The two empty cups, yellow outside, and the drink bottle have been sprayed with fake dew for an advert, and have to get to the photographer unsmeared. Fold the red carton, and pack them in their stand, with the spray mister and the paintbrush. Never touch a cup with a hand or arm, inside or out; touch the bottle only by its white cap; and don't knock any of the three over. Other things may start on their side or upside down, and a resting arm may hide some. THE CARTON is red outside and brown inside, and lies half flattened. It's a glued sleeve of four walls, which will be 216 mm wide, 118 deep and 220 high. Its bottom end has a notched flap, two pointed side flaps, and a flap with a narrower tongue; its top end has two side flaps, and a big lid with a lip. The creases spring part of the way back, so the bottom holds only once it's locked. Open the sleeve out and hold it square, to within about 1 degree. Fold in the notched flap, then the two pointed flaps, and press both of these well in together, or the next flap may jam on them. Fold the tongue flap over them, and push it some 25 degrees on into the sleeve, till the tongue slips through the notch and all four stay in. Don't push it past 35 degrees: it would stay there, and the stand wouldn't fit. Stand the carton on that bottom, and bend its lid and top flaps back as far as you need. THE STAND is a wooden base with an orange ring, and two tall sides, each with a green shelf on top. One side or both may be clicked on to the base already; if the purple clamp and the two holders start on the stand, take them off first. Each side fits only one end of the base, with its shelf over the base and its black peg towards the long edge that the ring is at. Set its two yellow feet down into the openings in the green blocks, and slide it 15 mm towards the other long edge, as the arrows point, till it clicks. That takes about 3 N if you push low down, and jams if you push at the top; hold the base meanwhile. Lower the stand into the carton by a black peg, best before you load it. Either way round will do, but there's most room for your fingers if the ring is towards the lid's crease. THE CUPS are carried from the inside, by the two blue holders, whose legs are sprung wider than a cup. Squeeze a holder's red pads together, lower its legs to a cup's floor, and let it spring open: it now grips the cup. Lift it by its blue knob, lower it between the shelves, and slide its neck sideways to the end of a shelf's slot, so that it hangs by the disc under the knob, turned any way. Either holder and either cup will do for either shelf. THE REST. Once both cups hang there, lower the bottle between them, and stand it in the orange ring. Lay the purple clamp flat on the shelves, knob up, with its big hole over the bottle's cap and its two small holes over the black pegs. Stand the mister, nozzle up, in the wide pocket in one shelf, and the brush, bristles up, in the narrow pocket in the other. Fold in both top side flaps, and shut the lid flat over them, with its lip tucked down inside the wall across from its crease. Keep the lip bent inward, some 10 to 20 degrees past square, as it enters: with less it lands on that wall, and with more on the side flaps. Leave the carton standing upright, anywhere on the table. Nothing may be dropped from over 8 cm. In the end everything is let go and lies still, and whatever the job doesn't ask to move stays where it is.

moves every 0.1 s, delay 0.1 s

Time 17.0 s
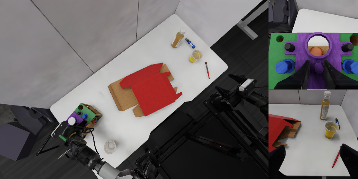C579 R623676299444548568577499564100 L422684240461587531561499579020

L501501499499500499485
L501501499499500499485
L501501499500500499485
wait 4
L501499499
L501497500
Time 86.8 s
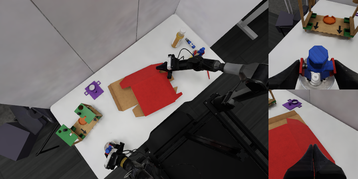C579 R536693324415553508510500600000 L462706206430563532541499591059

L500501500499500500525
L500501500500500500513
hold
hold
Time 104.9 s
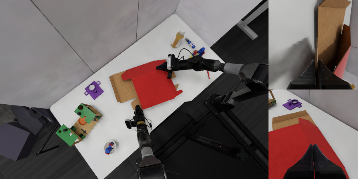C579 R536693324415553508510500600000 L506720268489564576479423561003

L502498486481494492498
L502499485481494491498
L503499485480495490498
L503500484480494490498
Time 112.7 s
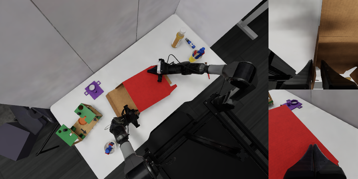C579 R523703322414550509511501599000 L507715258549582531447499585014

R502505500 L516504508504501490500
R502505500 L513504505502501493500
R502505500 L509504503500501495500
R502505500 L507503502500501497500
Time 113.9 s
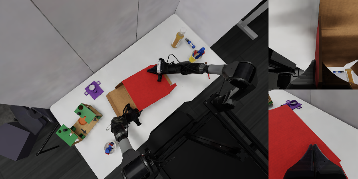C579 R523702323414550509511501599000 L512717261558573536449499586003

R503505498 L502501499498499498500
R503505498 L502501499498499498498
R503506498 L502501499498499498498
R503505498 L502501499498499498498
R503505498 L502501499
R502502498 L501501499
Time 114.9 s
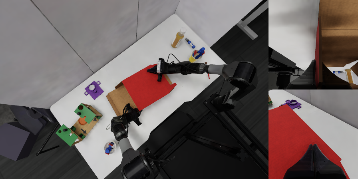C579 R523702323414550509511501599000 L512716261559573535448501586003

R503490496
R502488497
R502486497
R501486497
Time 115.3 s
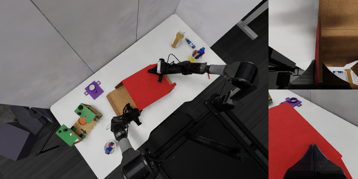C579 R524702322416553509511501599000 L512716261559573535448501585003

R500486498
R499486498
R499486498
R499486498
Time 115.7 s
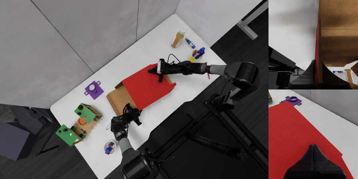C579 R525702322416554509511501599000 L512716261559573535448501585003

R499486498
R498487499
R497487499
R497488500
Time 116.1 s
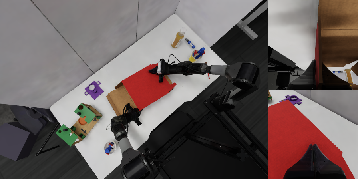C579 R526702322417555509511500599000 L512716262559573535448501585003

R497489500
R496489500
R496490501
R496491501
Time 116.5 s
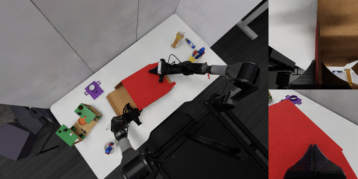C579 R526702321417555509511500599000 L512716262559572535448501585003

R496492500
R497493500
R497494500
R498496500
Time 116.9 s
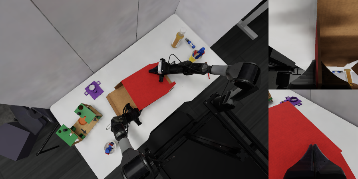C579 R525701322416554510511500599000 L512716262559572535448501585003

R498497500
hold
hold
hold
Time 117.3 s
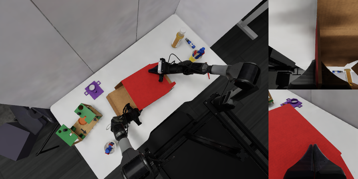C579 R525700322416553509511500599000 L512716262559572535448501585003

hold
R505499504
R509497509500500502500
R519498518500499504500
R528501526501499505500
R525503522501499504500
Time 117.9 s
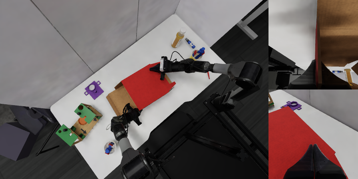C579 R528698325414549509511501599000 L512716262559572535448501585003

R526506521501499504500
R528508523501498505500
R525509518501498504500
R521514515501499503500
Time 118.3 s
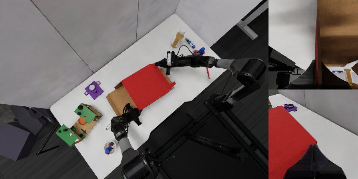C579 R536697334410543509510501599000 L512716262559572535448501585003

R517521510
R510528504499499500500
R504533501
R496537496
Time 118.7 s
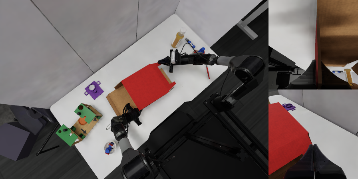C579 R540702337409540508508500600000 L512716262559572535448501585003

R492539493
R486536488
R482536483
R480531480
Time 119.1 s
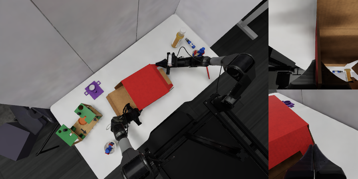C579 R537710336409539509510500599000 L512716262559572535448501585002

R478526479
R487519482
R496514486500498498500
R510508494500496497500
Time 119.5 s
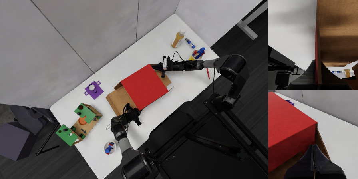C579 R532714333408538511512501599000 L512716262559572535447502585002

R521504500500494497500
R528500511500493497500
R531495522499493498500
R522496517499495499500
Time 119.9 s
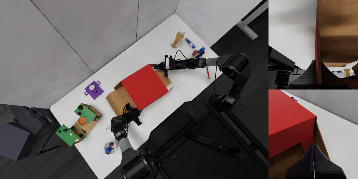C579 R536714334409540506506499600000 L512716262559572535447502585002

R513498516499496499500
R508500518500497500500
R501507521
R497516523
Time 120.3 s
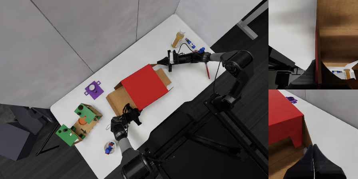C579 R541712342408540502501498600000 L512716262559572535447502585002

R492526516
R490530510
R493525504
R496522498
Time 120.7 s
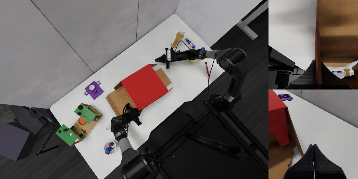C579 R539717347408540501501499600000 L512716262559572535447502585002

R496519493
R496517492
R500514489
R504512488
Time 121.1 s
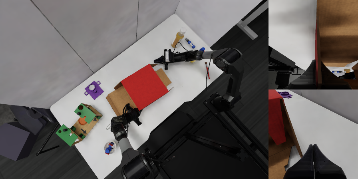C579 R537722347408540501501499600000 L512716262559572535447502585002

R505511487
R505509488
R505508488
R505507486
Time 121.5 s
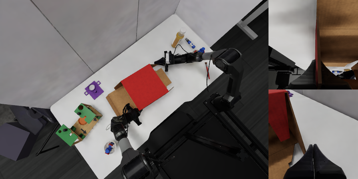C579 R539723344408540502502500600000 L512716262559572535447502585002

R504507487
R503506490
R502505492
R501505493
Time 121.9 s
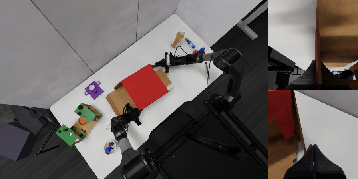C579 R539724343408540502502500600000 L512716262559572535447502585002

R501505494
R501505494
R501504495
R501503497
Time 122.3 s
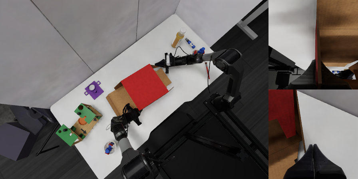C579 R539725342409541501501500600000 L512716262559572535447502585002

R501502498
hold
R502502488
R504504476
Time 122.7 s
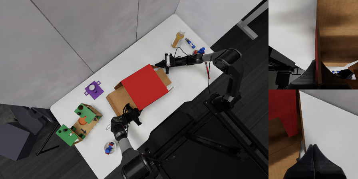C579 R540725340409541501501500600000 L512716262559572535447502585002

R500503468
R494502466
R487498471
R483497474
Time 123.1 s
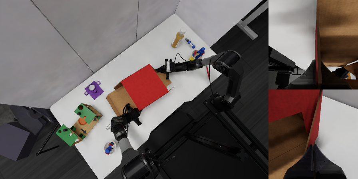C579 R540727332409542501502501600000 L512716262559572535447502585002

R488496479
R494494485
R507492488501496500500
R517489488501495499500
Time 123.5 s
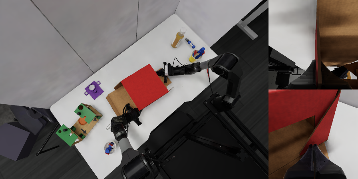C579 R537726325409541502503501600000 L512716262559572535447502585002

R527488484501492499500
R534488482501489499500
R529490486500491499500
R527491487500491499500
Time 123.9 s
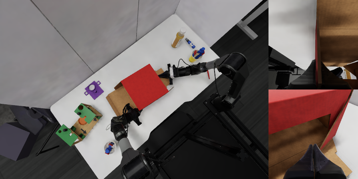C579 R544724320410543495495501600000 L512716262559572535447502585002

R527491486500491499500
R530490483500490498500
R532491482500490498500
R532491481500490498500
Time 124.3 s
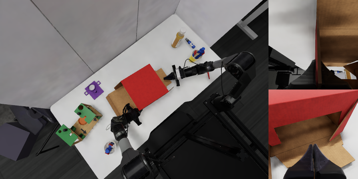C579 R554720314412544484483500598000 L512716262559572535447502585002

R531492481500491498500
R531492480500491498500
R531493479500491498500
R531496475500491498500
